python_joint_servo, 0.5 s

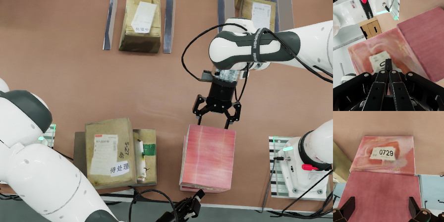R joints 28 -8 28 -149 50 108 28, 38 -162 182, -74 14 -65, -12 -99 -8, 89. L joints -111 33 -15 -110 92 102 -30, -173 -125 181, 69 -67 -26, 8 43 -90, 1. Camera -231 -14 1160, 31 0 -95, 4 -100 1
right.servo_j([0.489, -0.132, 0.484, -2.605, 0.866, 1.882, 0.481])
right.gripper.move(0.089)
left.servo_j([-1.939, 0.574, -0.267, -1.921, 1.601, 1.779, -0.520])
left.gripper.move(0.001)

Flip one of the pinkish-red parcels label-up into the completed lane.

right.servo_j([0.525, -0.182, 0.503, -2.627, 0.918, 1.827, 0.484])
left.servo_j([-1.908, 0.532, -0.253, -1.954, 1.577, 1.776, -0.489])
left.gripper.move(0.000)
